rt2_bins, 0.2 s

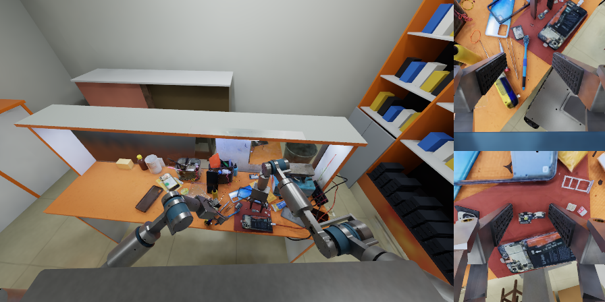R 477 -169 15, 0 0 -100, -42 -91 0, 52. L 404 18 133, 28 -43 -86, -85 -53 -1, 66. Base. Camera 56 2 876, 73 -1 -68, -2 -100 -1

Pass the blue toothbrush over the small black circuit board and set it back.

0 127 128 134 128 129 128 116 128 126 122 128 129 126 185 128 128 128
